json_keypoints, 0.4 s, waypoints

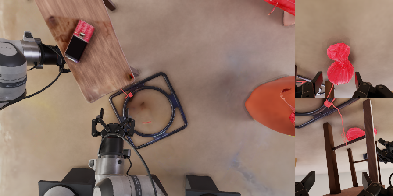R 417 85 238, 84 7 -54, -3 100 8, 88. L 613 276 85, 6 -64 -77, 99 -3 10, 64. Camera 541 -42 828, -13 2 -99, 5 -100 -2
{"right": {"points": [316.4, 77.1, 303.0, 418.2, 31.5, 233.1, 415.2, 139.5, 242.2]}, "left": {"points": [605.2, 351.9, 177.8, 654.4, 274.6, 89.7, 570.7, 276.8, 81.3]}}

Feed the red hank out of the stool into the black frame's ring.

{"left": {"points": [611.5, 302.3, 115.7, 659.6, 226.0, 26.1, 576.1, 229.4, 17.7]}}
